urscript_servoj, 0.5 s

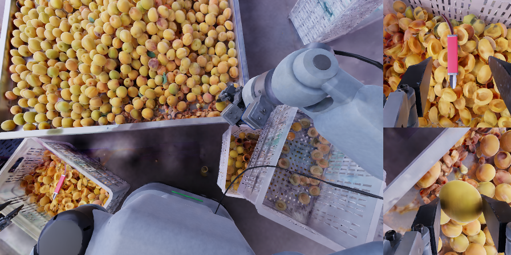R joints -123 -50 104 107 25 10 -68, 409 -12 578, 5 35 -94, 29 89 35, 37. L joints 156 -76 -102 -82 -40 -6 72, -152 638 402, 54 0 -84, 1 -100 0, 50. Camera 209 29 1146, 17 5 -98, 29 -96 0
servoj([-2.1389, -0.8700, 1.8238, 1.8621, 0.4421, 0.1815, -1.1852]) # right
rq_move(163) # right
servoj([2.7293, -1.3207, -1.7774, -1.4256, -0.6995, -0.1050, 1.2613]) # left
rq_move(129) # left

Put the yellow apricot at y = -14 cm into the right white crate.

servoj([-2.0556, -0.7364, 1.7637, 1.8330, 0.4821, 0.2670, -1.2934]) # right
rq_move(176) # right
rq_move(128) # left
